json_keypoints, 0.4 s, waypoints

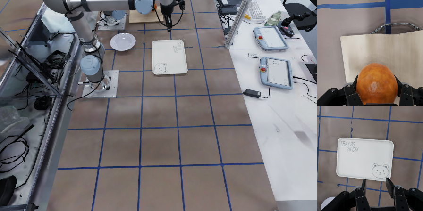R 504 -194 344, 9 10 -99, 14 -99 -9, 42. L 394 515 41, -1 0 -100, -3 -100 0, 61. Camera 445 -1095 1003, -1 47 -88, 100 -1 -2
{"right": {"points": [493.3, -206.5, 463.1, 499.4, -163.8, 346.9, 508.4, -224.9, 341.5]}, "left": {"points": [394.7, 515.4, 161.2, 392.6, 474.2, 41.3, 395.3, 555.6, 41.0]}}

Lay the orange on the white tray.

{"right": {"points": [439.3, -201.1, 407.7, 426.9, -143.2, 300.6, 439.2, -187.4, 286.1]}, "left": {"points": [402.3, 492.5, 184.0, 400.9, 471.4, 64.1, 402.2, 512.5, 63.9]}}
